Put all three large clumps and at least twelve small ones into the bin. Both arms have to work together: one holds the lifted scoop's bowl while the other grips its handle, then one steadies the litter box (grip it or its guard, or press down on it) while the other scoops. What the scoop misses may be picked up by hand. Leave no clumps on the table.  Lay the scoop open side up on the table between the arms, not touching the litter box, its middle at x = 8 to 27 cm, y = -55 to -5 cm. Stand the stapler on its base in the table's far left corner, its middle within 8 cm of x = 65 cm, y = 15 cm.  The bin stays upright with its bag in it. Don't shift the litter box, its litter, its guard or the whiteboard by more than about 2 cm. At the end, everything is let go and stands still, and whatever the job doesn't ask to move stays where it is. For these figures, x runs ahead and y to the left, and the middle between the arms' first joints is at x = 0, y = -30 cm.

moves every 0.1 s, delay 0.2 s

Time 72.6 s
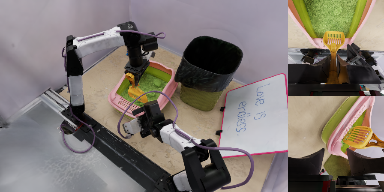C550 R504710395466569564467428561077 L489680418509599504586494449023

R500503499
R501503499
R501502498
R501502498
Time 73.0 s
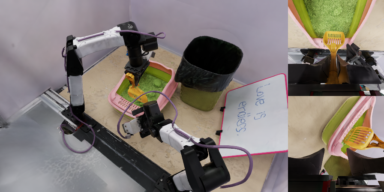C550 R503711395466569563468428561077 L489680418509599504586494449023

R501502498
R501502499
R501502498
R501502499
R501502499
R501502499
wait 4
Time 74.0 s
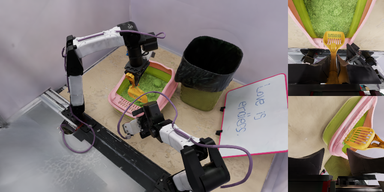C550 R504712394466570563467428562077 L489680418509599504586494449023

hold
R500499500500500500494 L501502498496500501490
R500499500500500500494 L502505496492500502490
R500499500500500500488 L503511499488499505490
R500499500500500500488 L504516500486499507490
R500499500500500500488 L505518502487500508490
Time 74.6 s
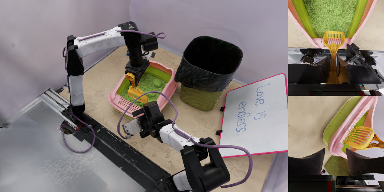C550 R504712394466570563467428562071 L489681419508600502587494450023

R500499500500500500488 L504518502490501507490
R500499500500500500488 L504515500492502506490
R500499500500500500488 L504512500494502504490
R500498501501500500488 L504509500495502504490
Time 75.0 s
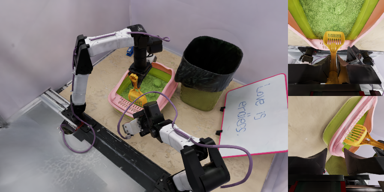C550 R504712394466570563467429562055 L491688421499600492588497453023

R500498501501500500494 L503507501496501503490
R500498501501500500494 L506507506499502502490
R499498501501500500494 L509507510502502500490
R499498501501500500504 L514506513507502497490
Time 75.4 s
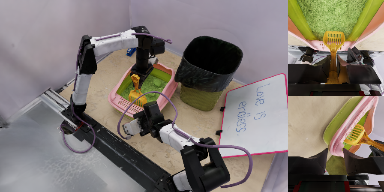C550 R504712394466570563467429562052 L492690422496599489588498453023

R499498501 L516505515512502494490
R499498501 L516505513516501491490
R499498501 L516505511520501488490
R499498501 L514505510523501486490
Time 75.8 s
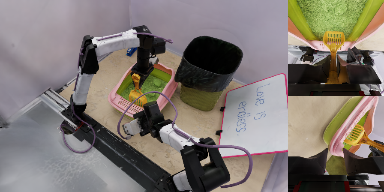C550 R504712394466570563467429562052 L493690422495599488588498452023

L514505510525499485490
L516505511525498485490
L513503507523497486490
L513502508523497485490
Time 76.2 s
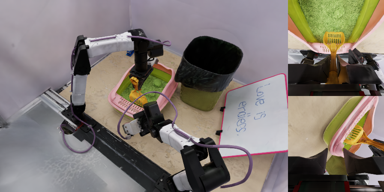C550 R504712394466570563467429562052 L492691421502600501586499449023

L513503509522496485490
L514503511521496485490
L515503511520496486490
L515503511518496487490
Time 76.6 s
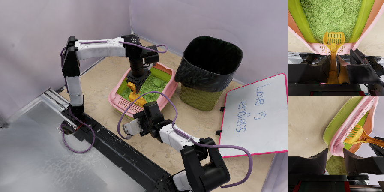C550 R504712394466570563467429562052 L490692417509599513585500447023

L515504512517496487490
L515504512515495488490
L515504513515495488490
L516504512515496488490
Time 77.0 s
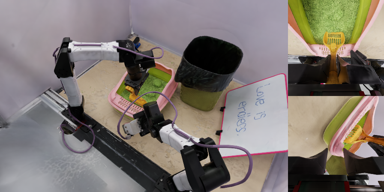C550 R504712394466570563467429562052 L489693416515596523584500446023

L515504511515496488490
L516504512515496488490
L517505513515495488490
L517505513514496488490
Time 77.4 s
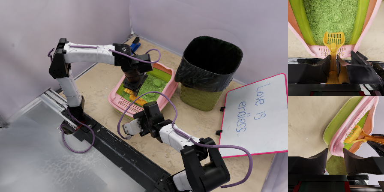C550 R504712394466570563467429562052 L489694415520594529584499446023

L516505513514496488490
L517506513513496488490
L517506512513496488490
L518506513511497488490
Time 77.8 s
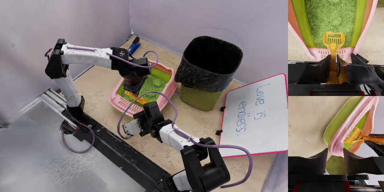C550 R504712394466570563467429562052 L490696416525590537584499446023

L519506514510497488490
L522507518509498489490
L525507522508499490490
L524507525507499492490
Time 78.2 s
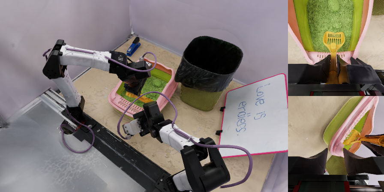C550 R504712394466570563467429562052 L492697418531584544585497447023

L522507525507500494490
L518507521506501496490
L514507518506502497490
L511506516505501498490
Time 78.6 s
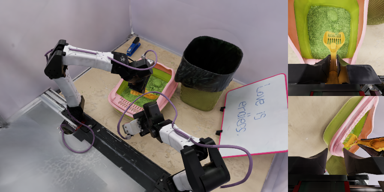C550 R504712394467570563467429562052 L498699424535580548585494448023

L509506514504501499490
L508506513504501499490
L507506512503501499490
L505507511503501500490
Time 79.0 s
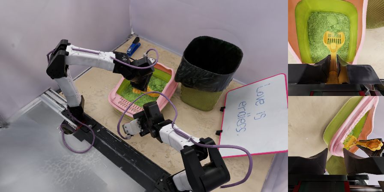C550 R504712394467570563467429562052 L500700428537579550584494447023

L503508511503501501490
L502508508503501502490
L501507506
L501507504
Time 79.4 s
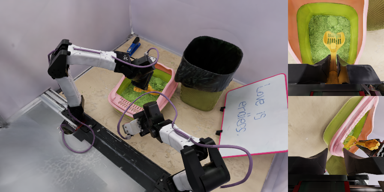C550 R504712394467570563467429562052 L501700430537578551584495446023

L501506503
L501506503
L501506503
L501506503
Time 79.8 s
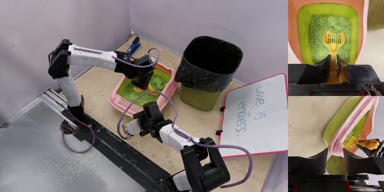C550 R504712394467570563467429562052 L501700431537578551584496446023

L500506503
L499505502
L498504501
L498502501
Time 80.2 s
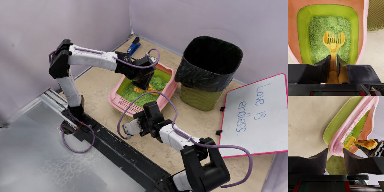C550 R504712394467570563467429562052 L502701431537577552584497445023

L498501501
L498500501
hold
L498500500
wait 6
L502500503499501500490
L505500505499502499490
L512501513501503499490
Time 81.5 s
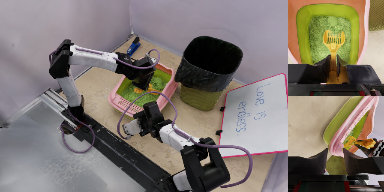C550 R504712394467570563467429562052 L502702432537577552584497445023

L519501519502504497490
L525500523504504495490
L530497526505503492490
L532495525507503489490
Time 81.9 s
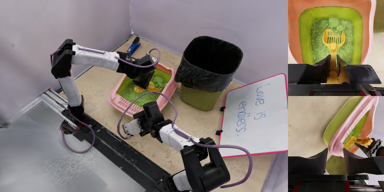C550 R504712394467570563467429562052 L502704437535577554584500446023

L533493524509503487490
L528493517511502486490
L522493511512502486490
L517491506514500485490
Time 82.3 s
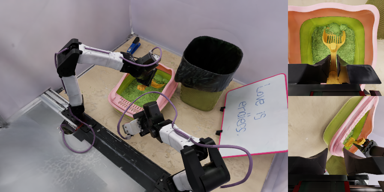C550 R504712394467570563467429562052 L506706444537573557584501446023

L513489503516500484490
L507481499517500484490
L502475496517500485490
L494462492515502488490
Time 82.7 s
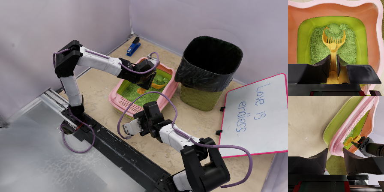C550 R504712394468570563467429562052 L506710443541566563583501444022

L487451487514504490490
L494452489510504490490
L492450486508506490490
L488455484505507492490
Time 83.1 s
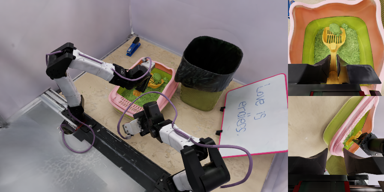C550 R504712394467570563467429562052 L501707441545557569582505443022

L483459481504508494490
L485452479505510492490
L490448480505510490490
L492446480506511489490
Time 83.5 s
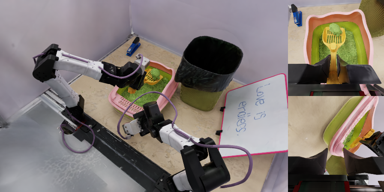C550 R504712394467570563467429562052 L496697437551551569579504439022

L496458485504509491490
L500453487505509490490
L503448487505510488490
L506437483506512485490
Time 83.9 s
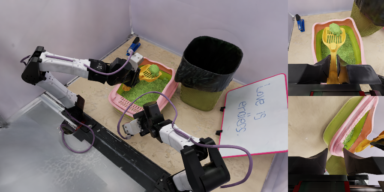C550 R504712394467570563467429562052 L492687433559546567574504432022

L508435484505511483490
L509429483505512482490
L507429483505513482490
L506427481505514483490
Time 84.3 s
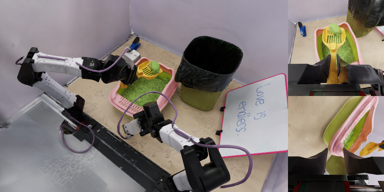C550 R504712394467570563467429562052 L490678431565541564569505427022

L505433482504513483490
L504432481504513483490
L503435481504513484490
L503436481504513484490
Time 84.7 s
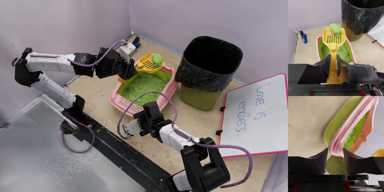C550 R504712394467570563467429562052 L490666428573532560563504422022

L502437483503513484490
L501443484503511485490
L501448485502510486490
L501452486502509486490
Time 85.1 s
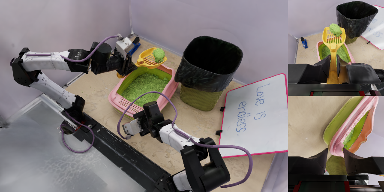C550 R504712394467570563467429562052 L490656425579526556557505418022

L501455488501508486490
L500455489500508486490
L500454488500508486490
L500453488500508485490
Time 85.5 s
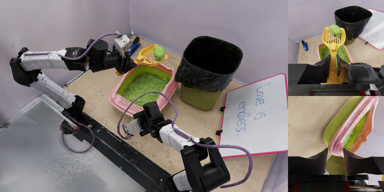C550 R504712394467570563467429562052 L490652424581523554555506416022

L500454488500508485490
L500458489500507486490
L500459489499507486490
L501461489499506486490
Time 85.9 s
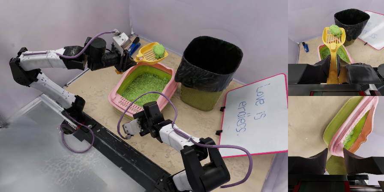C550 R504712394467570563467429562052 L490649424582521554554507416022

L501462489498506486490
L501463489498506487490
L501463490498506487490
L500466492498505488490
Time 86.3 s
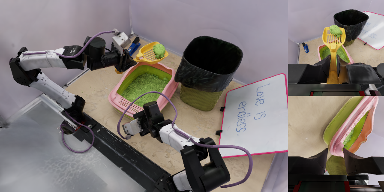C550 R504712394467570563467429562052 L490648423582521553553507415022

L500476494499504490490
L502488497500502494490
L504497498
L504502499
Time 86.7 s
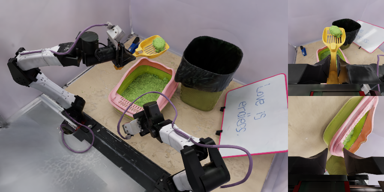C550 R504712394467570563467429562052 L489640422586513549550500413022

L503505499
L502507500
L502507500
L501506501
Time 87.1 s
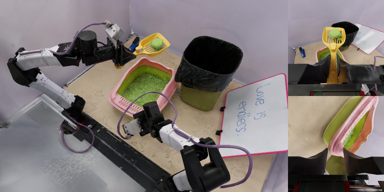C550 R504712394467570563467429562052 L490638421587510549549499413022

L500505501
L500505501
L500505501
L500505501
L500504501
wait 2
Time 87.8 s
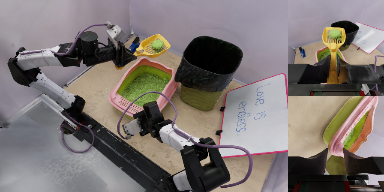C550 R504712394467570563467429562052 L490639421587511548549500413022

hold
L510500499499505501490
L520499498498509501490
L533497504498511502490
L540491508498512501490
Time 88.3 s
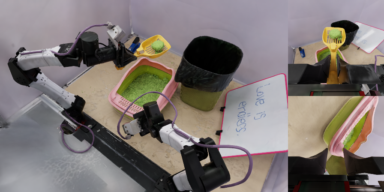C550 R504712394467570563467429562052 L491639421587511548548500412022

L542482509498512499490
L541475511498512497490
L541473511498511497490
L541474514498510498490
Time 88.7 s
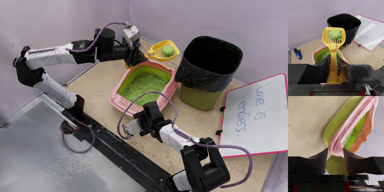C550 R504712394467570563467429562052 L503645426588522541542502409022

L530477509499509497490
L529480510499509498490
L530482511499508500490
L537479516499508500490
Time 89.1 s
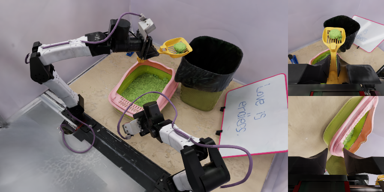C550 R504712394467570563467429562052 L515644431590525535536500407022

L528485512499506501490
L525490512499507503490
L526490513499507503490
L533484518499507503490
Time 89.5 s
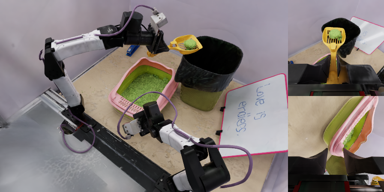C550 R504712394467570563467429562052 L526642437591528530531499405022

L525488514499505502490
L524494512501506505490
L524496511503506507490
L523491511504505505490
